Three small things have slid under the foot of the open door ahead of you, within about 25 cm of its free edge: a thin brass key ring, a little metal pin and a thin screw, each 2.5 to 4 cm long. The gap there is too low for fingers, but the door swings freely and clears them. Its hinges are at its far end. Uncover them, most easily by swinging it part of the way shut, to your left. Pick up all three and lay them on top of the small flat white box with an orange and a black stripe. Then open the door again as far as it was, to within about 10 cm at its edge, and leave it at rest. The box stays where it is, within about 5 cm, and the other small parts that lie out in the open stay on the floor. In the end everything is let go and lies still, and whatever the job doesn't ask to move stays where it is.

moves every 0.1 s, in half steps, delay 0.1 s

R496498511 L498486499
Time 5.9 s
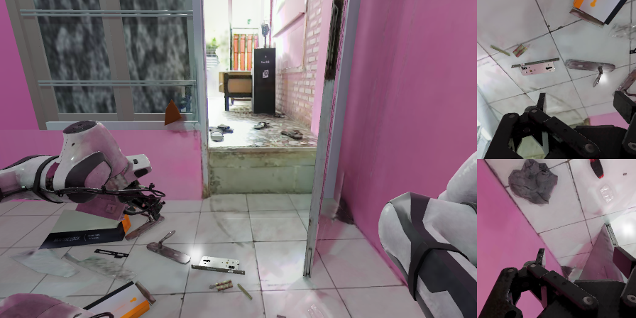C518 R598600358519587546405503532088e531558222 L426606416515590541405501532088e388558273

R492494521503500499500 L496474499
R481486550507500498500 L491442495
R473480569510502497500 L491420490
R463474595511502498500 L492404488
R460470609514502497500 L491404490
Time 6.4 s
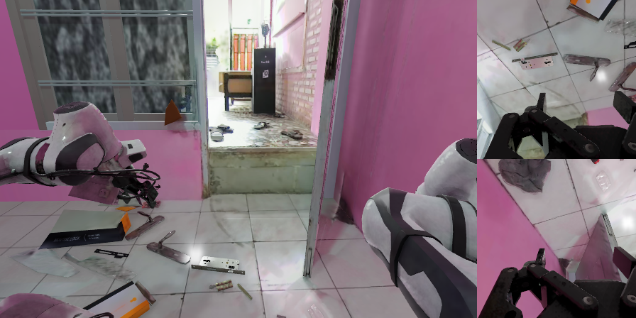C518 R593597369520584551406503533088e533554227 L424592415515590542405500532088e388558273

R455468618514502497500 L490406492
R455468616515502495500 L490404494
R455466616515502495500 L490404492
R460466615516502498500 L490406492
R459466617514504497500 L492408493
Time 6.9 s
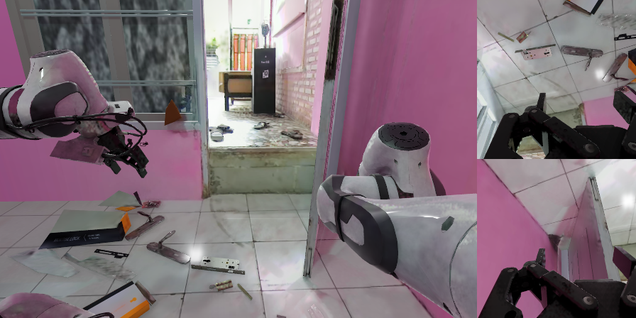C518 R581589398524575561406502534088e537541245 L421567413515590542405500532088e388554276

R459466617515504495500 L492410493
R457466616515504495500 L495436496
R458468615515502495500 L497460497
R466472599512502496500 L501488498
R472476584510502497500 L501496498
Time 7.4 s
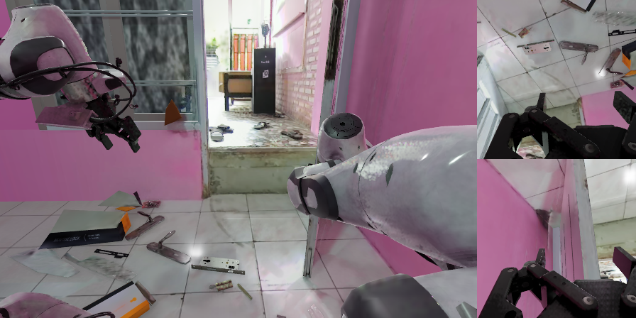C518 R570580428527566570407501536088e537534267 L419551412514590541405500532088e390549281

R482484551508502497500
R489488534
R497496514
R498498506
hold
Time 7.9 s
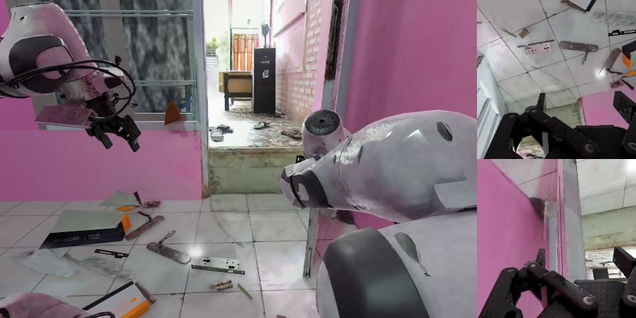C518 R566577438529562573407501536088e537533277 L419551412515590541405501532088e390549281

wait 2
R506500513502500501494
R511500526502500501494
R520500553500502500481
R527498570500502500486
R521496562500502500482
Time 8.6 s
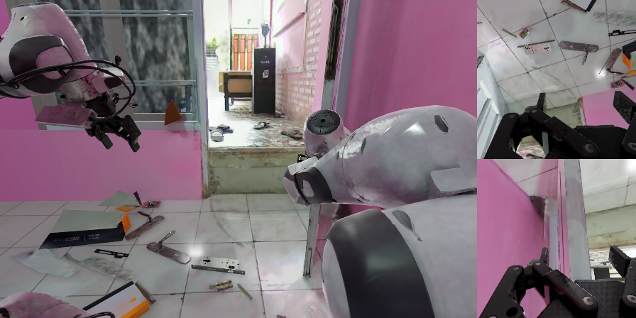C518 R569577445529562573407500537075e540532282 L419551412515590541405501532088e389549282

R516498543500500500493
R502498516500502500460
R498498506500502500460
R500500500500500500460
R500498500500500500460
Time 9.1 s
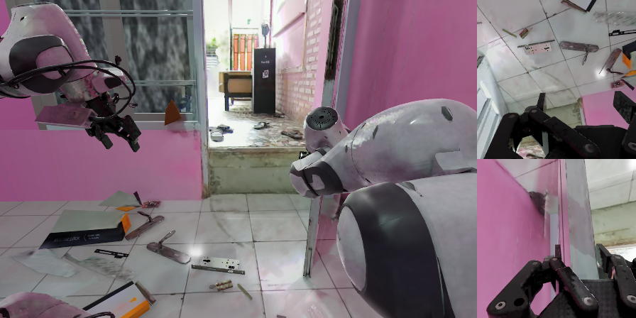C518 R571577452530562573407500538044e546532290 L419551412515590541405501532088e389549282

R500498500500500500461
R502498501500500500467
R492498505500502500467
R482498508500504500467
R455498523500508500490
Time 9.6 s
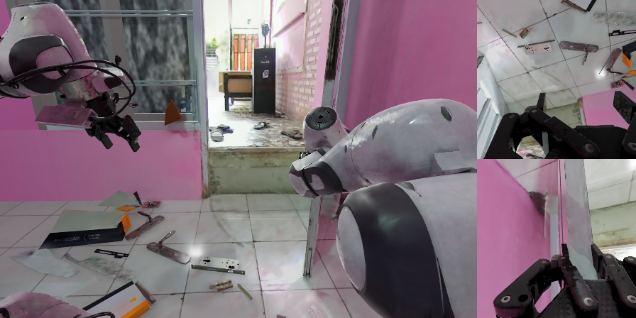C518 R571577452531562573408500539033e546532291 L419551412515590541405501532088e389549282

R431500534500510500490
R414498546502512501490
R410498549502512501490
R414500551502512501490
R415500553499512502490
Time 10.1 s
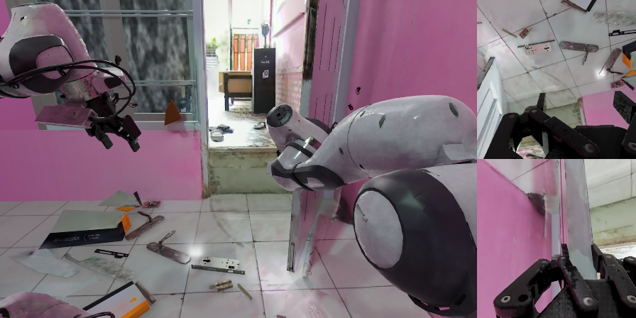C518 R554577461538561569412501548033e554534301 L419551412515590541405501532088e389549282

R416500556499512502490
R418500556500512500490
R421500560500514500490
R425502561500514500490
R430502559500512500490
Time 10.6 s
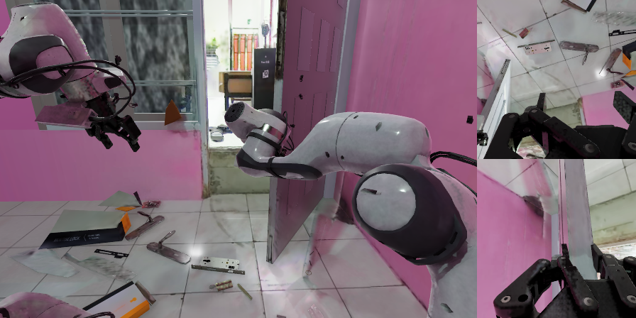C518 R533577474546562564419500558033e560546326 L419551412515590541405501532088e389549282

R438502555500512500490
R459502540500508500490
R474502529
R493504512
R500504504
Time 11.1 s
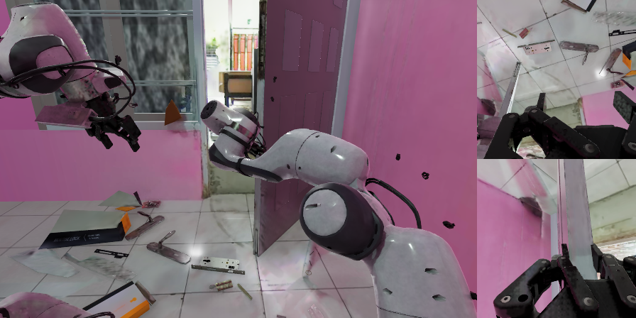C518 R521577484550561561423500564033e546561341 L419551412515590541405501532088e389549282

R503504503
R503504503
R503504503
R503504503
R503502503
R503502503
R503504503
R503502503
R503502503
R503504503
R503504503
R503502503498502499540
R503502503498502499540
R503502503500500500540
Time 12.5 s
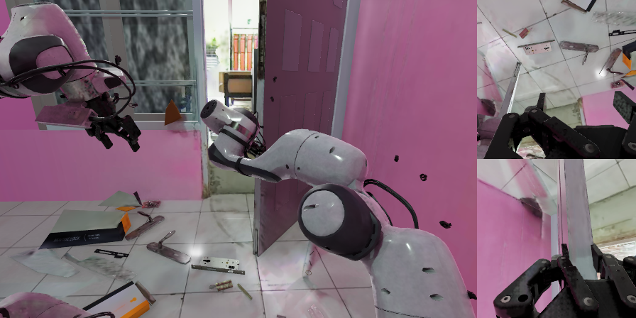C518 R521577484551562560424500565037e545561342 L419551412515590541405501532088e389549282

R495500502502498501539
R488500487500500500531
R479500477500502500522
R462504453500500500517
R454506435500500500508
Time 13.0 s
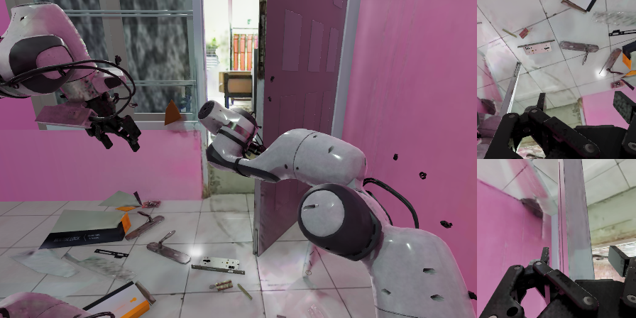C518 R518577482551561560424500565080e546559340 L419551412515590541405501532088e389549282

R480530428500500500506
R512554434
R552588443
R563600441
R571604448
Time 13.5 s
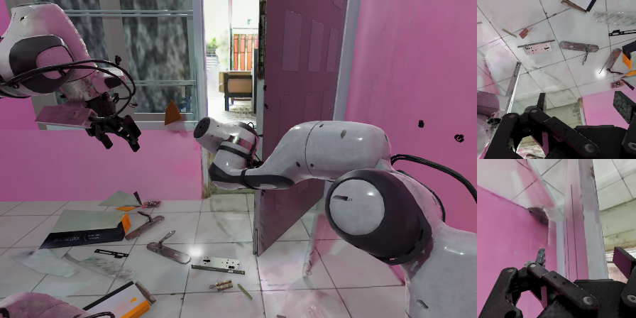C518 R520590465551561560424501565088e553547327 L419551412515590541405501532088e389549282

R575606460
R583606480485490511500
R583606489469480518500
R590596500466476521500
R585600503469478520500
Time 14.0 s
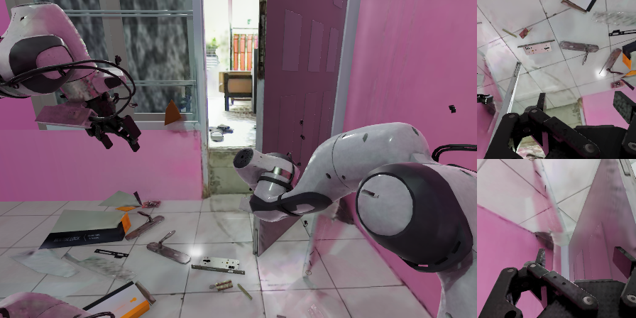C518 R542618458541573554418503557088e562541318 L419551412515590541405501532088e389549282

R580606505469480520500
R586600511469480518500
R587596514469480518500
R583598513469480518500
R572584513475484516500
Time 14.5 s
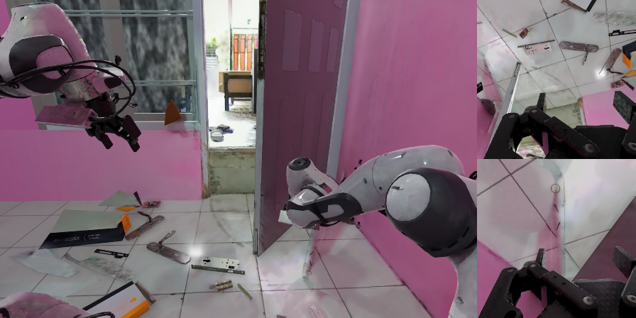C518 R566646459519591536409503540088e579550325 L419551412515590541405501532088e389549282

R562570511478486513500
R538544508486490509500
R523524507491494507500
R507506503
hold
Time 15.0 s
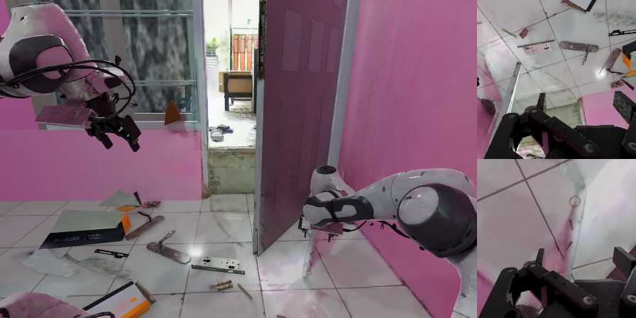C518 R578660460508597523405500531088e590562332 L419551412515590541405501532088e389549282

R497500503
hold
hold
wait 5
R496512499497496501495
R494524498494494500495
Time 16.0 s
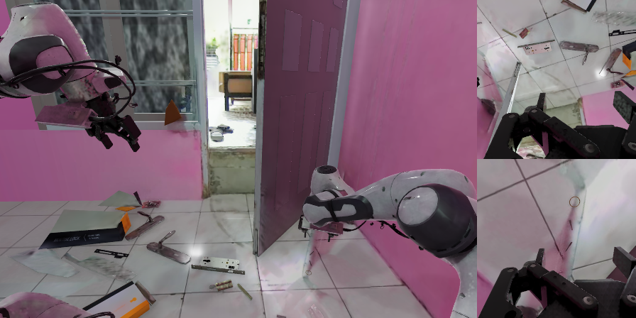C518 R578660460507597522405500531087e590563333 L419551412515590541405501532088e389549282

R489558496486488503481
R485580494480482503485
R481604493474478507466
R481610493472474506476
R488596498481484505476
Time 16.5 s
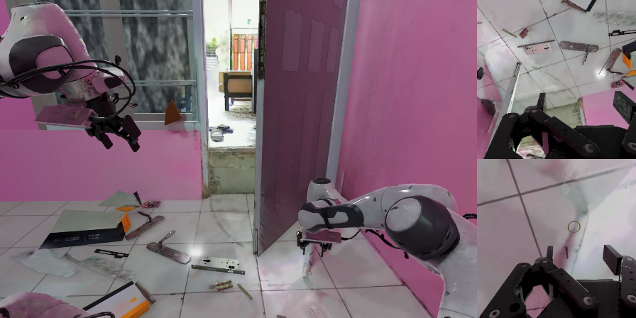C518 R574680457502600506401501515064e591574341 L419551412515590541405501532088e389549282

R495580502493494502484
R502552501500498500494
R502540501
R501526503
R501518503
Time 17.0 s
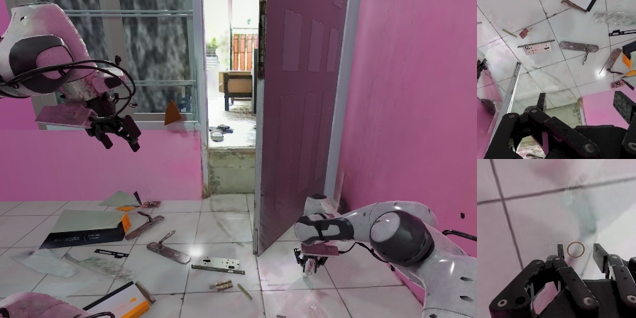C518 R573697457499600499400499510043e589585348 L419551412515590541405501532088e389549282

R501508503
R503506503
R501506503
R501508503
R501506503
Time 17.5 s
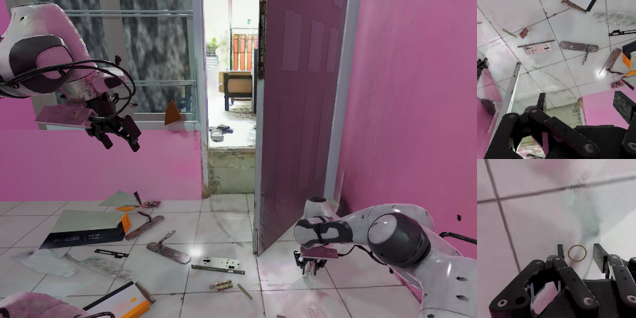C518 R573700457500600499400500510044e589587348 L419551412515590541405501532088e389549282

R502506501
R502506501
R500506500
R500506500
R502506501
R502506501
R500506500
R500506500
R500506500
R500506500
R500506500
R500506500
R500506500
R500506500
R500506500500500500460
R500506500500500500460
R500508500500500500460
R495510496500500500469
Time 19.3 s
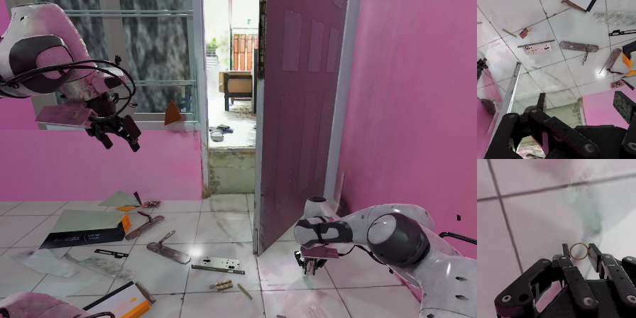C518 R574700458500600500400500510028e589587348 L419551412515590541405501532088e389549282

R495510496500500500476
R495510496500500500476
R495502496499500502476
R495494496
R495474496
R497454497
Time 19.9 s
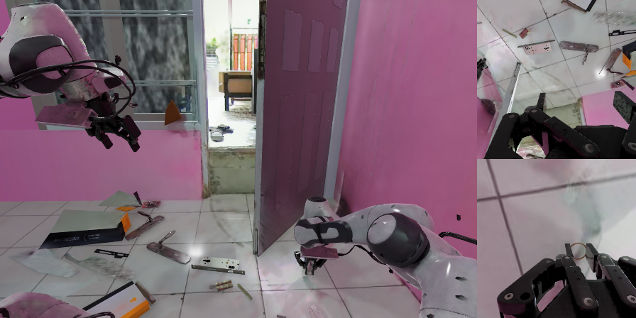C518 R573699457500600500400500510024e589586348 L419551412515590541405501532088e389549282

R503430499
R503422497
R501444496
R501466496
R501486498
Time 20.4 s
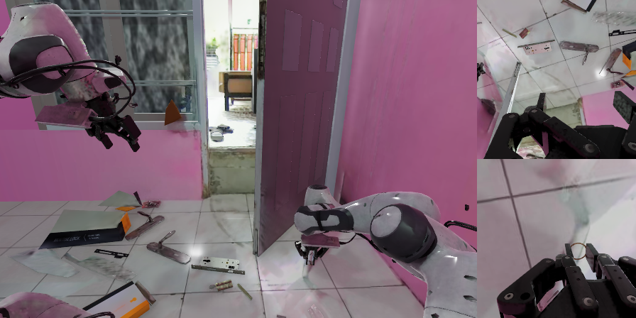C518 R573687457500600500400500510024e588580346 L419551412515590541405501532088e389549282

R503488499
R503488499
R503488499
R503488499
R501492498
hold
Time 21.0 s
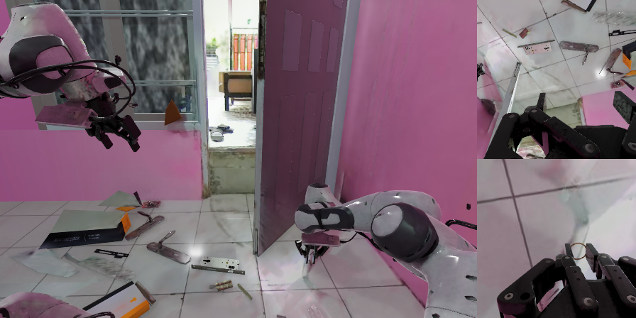C518 R573685457500600500400500510024e588579345 L419551412515590541405501532088e389549282

hold
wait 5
R489496496
R478492490501496498490
R448482474503492499490
R427474461502490501490
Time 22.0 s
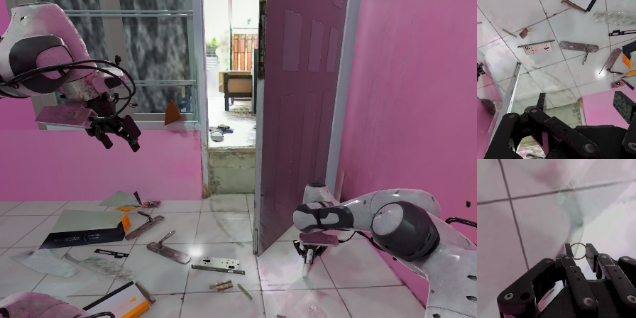C518 R569684456500600500400500508024e587576344 L419551412515590541405501532088e389549282

R400468449502486501490
R389466444502484501490
R378468444504486501490
R379472447504488501490
R379476451504488501490
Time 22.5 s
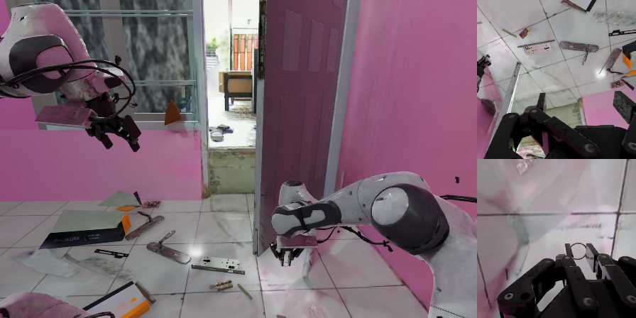C518 R541675443499600502400499494024e580563339 L419551412515590541405501532088e389549282

R376480454502488501490
R373484458504482501490
R373486462506476500490
R374492465506474502490
R373494468504476501490
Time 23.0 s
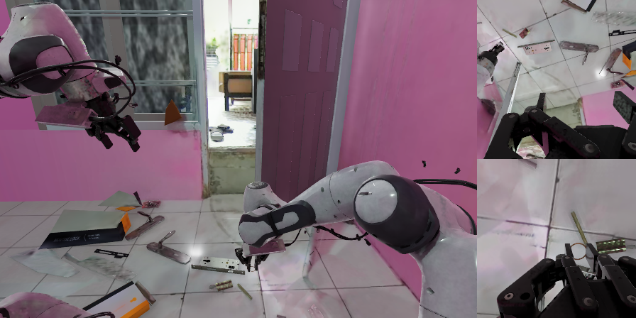C518 R507671431497600506403498477024e569557337 L419551412515590541405501532088e389549282

R371496474504480501490
R370498476504482501490
R370500476504482500490
R372500476504482500490
R369500478504482500490
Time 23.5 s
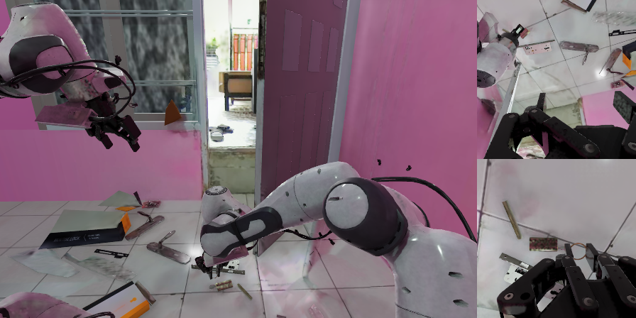C518 R472669423494599508409498458024e555559340 L419551412515590541405501532088e389549282

R369500478504482501490
R371500478504482501490
R371500478504482500490
R369500478503482499490
R367500477503482499490
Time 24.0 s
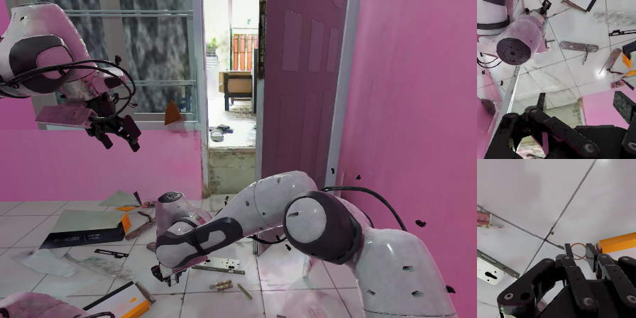C518 R438669415491599510418499442024e537567343 L419551412515590541405501532088e389549282

R369500479504482500490
R369500479504482500490
R385500481504484501490
R402500488502486501490
R439500496503490499490
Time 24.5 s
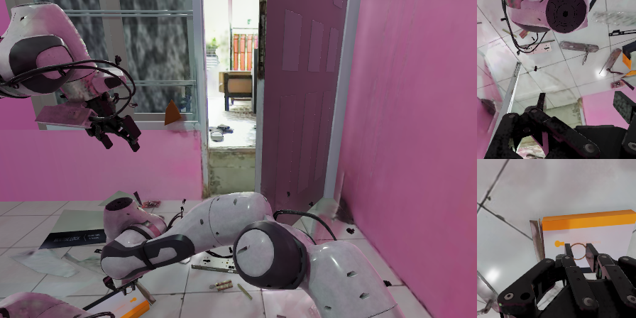C518 R405668407488599512429500430024e516579342 L419551412515590541405501532088e389549282

R460500498
R485500501
R497500503
R503502503
hold
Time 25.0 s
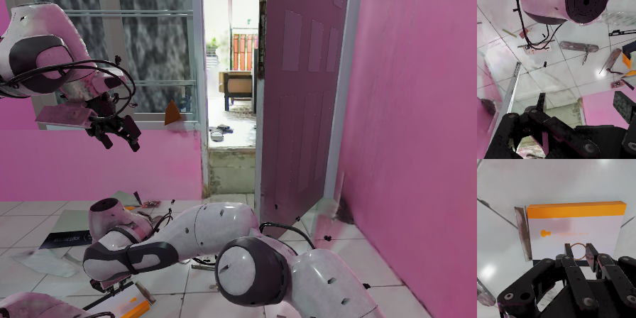C518 R398668407488599512431501428024e509585340 L419551412515590541405501532088e389549282

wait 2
R497516501
R495528502
R487560506
R480580507
R481580505
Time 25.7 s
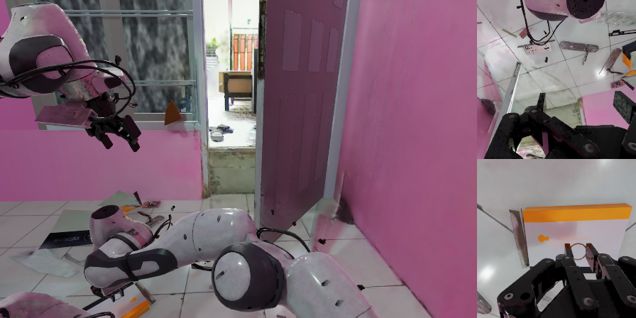C518 R397677406488599512431500428024e507589341 L419551412515590541405501532088e389549282

R486562508
R495536507
R498530506
R497524501
R499514504
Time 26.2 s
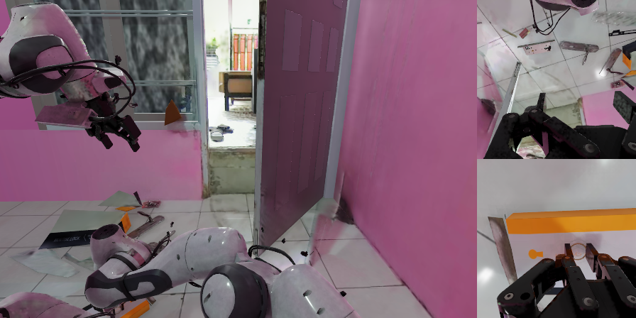C518 R394691407488599512431500428024e503599340 L419551412515590541405501532088e389549282

R500502504500500500517
R501500503500500500517
R500502500500500500517
R500500500500500500516
R500500500500500500507
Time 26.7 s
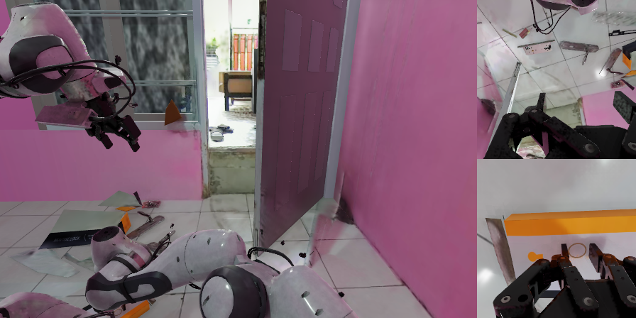C518 R394692407488599512431501427037e503600340 L419551412515590541405501532088e389549282

hold
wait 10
R500486500
R500474500
R520452503
R538440506
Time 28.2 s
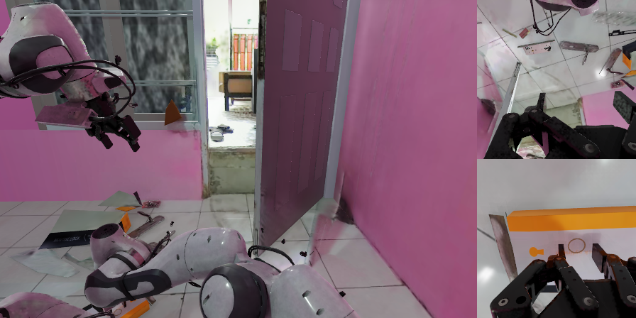C518 R394688408488599512431501428041e504597340 L419551412515590541405501532088e389549282

R580436516
R602440518
R626466518497510501500
R630482518496522500500
R631496521496524499500
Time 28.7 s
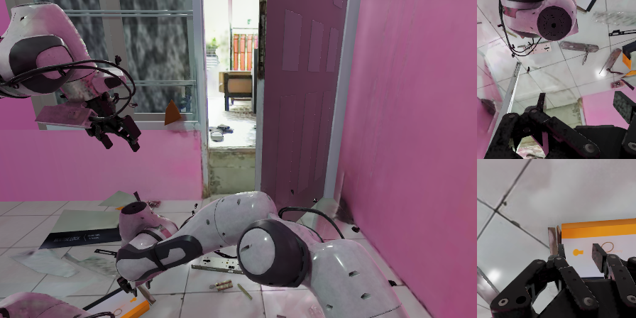C518 R418675413490599512427500432041e522577344 L419551412515590541405501532088e389549282

R631496522496520499500
R631496522496518499500
R633496523496518500500
R631496522497518501494
R631494522498518499494
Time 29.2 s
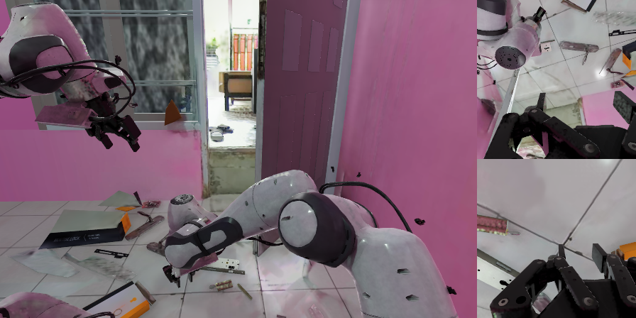C518 R453673421493599509415499447040e540563341 L419551412515590541405501532088e389549282

R631494522496518499494
R628494524496518499500
R630496524496518500500
R630496524496518499500
R627496525496520499500
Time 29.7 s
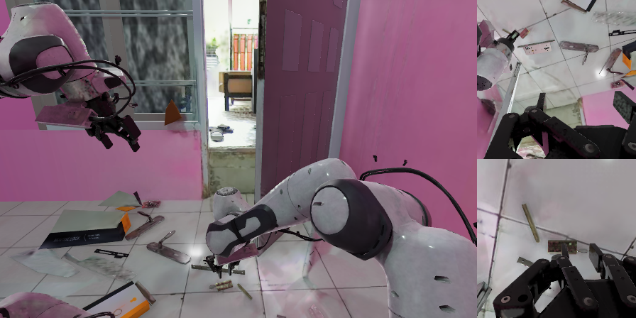C518 R489672428496600507407499464034e553555336 L419551412515590541405501532088e389549282

R627494527496520499500
R627496527496522499500
R629496532496526499500
R624496539496522499495
R621496547496514499495
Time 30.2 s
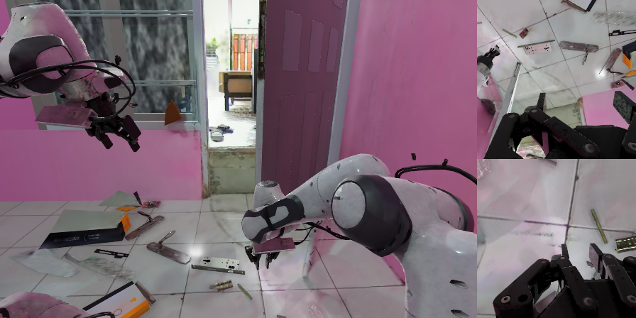C518 R523671436499600504401499485033e562553334 L419551412515590541405501532088e389549282

R617498558496512500500
R616500566496514500500
R608506576496518499500
R604512581494522498500
R598530580496514499500
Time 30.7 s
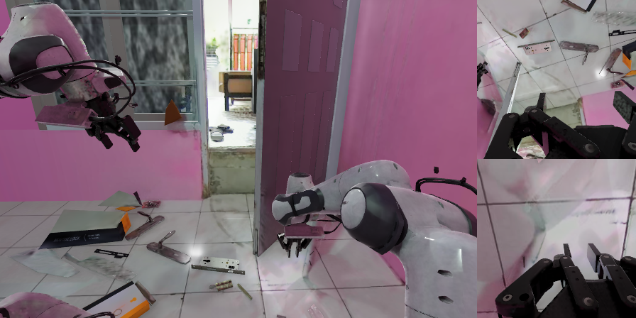C518 R555671452500600501400500501028e570562341 L419551412515590541405501532088e389549282

R600542581498506499500
R585548569
R570546559
R539530538
R525518525
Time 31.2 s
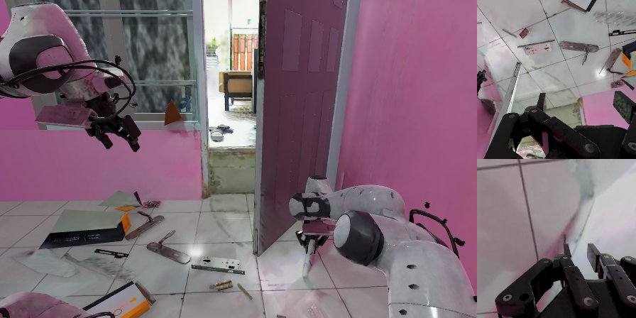C518 R577683469500600500400500506028e574583353 L419551412515590541405501532088e389549282

R510504508
R505500504
hold
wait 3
R500514500
R500528500
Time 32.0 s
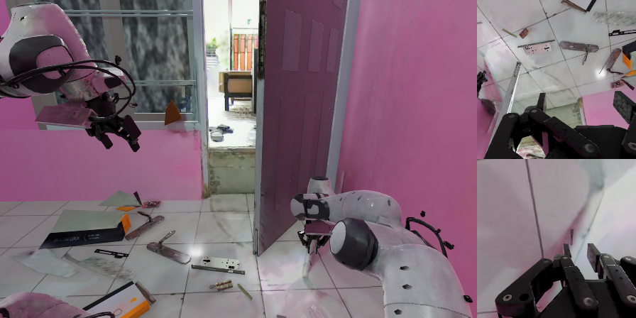C518 R579684471500600500400500506028e574589355 L419551412515590541405501532088e389549282

R501552503504500500500
R503564503507502498500
R502556501
R502538501
R501514503
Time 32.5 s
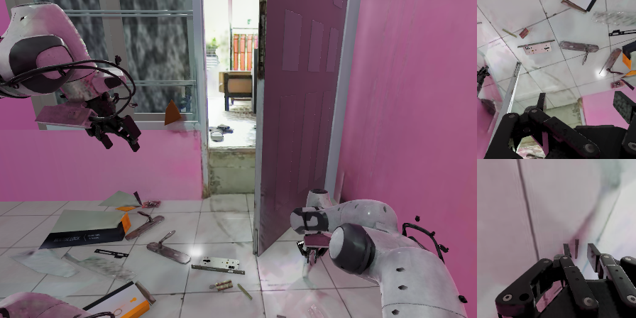C518 R579697471501600502400501506028e574593356 L419551412515590541405501532088e389549282

R501508503
R499508502
R499508502
R500508500
R502506501
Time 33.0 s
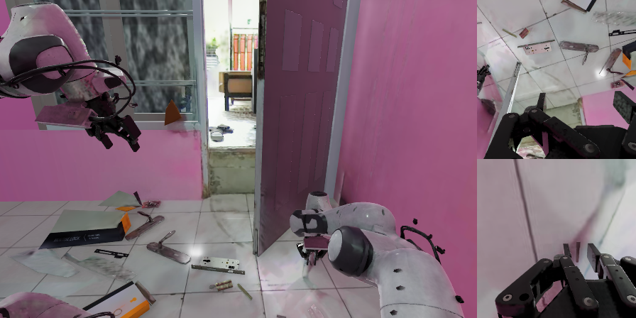C518 R579700471501600502400501506028e574595356 L419551412515590541405501532088e389549282

R502506501502500501471
R502506501502500501471
R501506498500500500474
R499508497500500500484
R494508498500500500494
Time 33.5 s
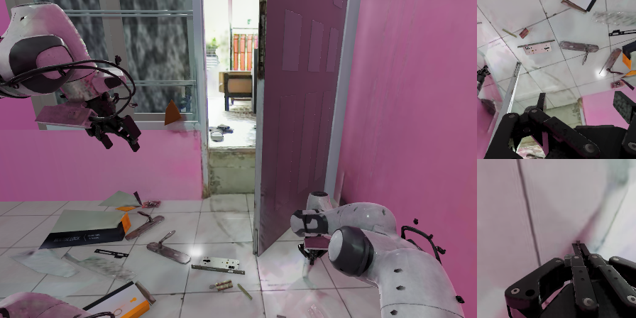C518 R580699472501600503400501506005e574595356 L419551412515590541405501532088e389549282

R496506499
R499506497
R499506497
R499506497
R499506497
R499506497
R499506497
R499506497
R499506497
R499508497
R499508497
R497498497
R497490497
R499470497
R501452498
R501434496
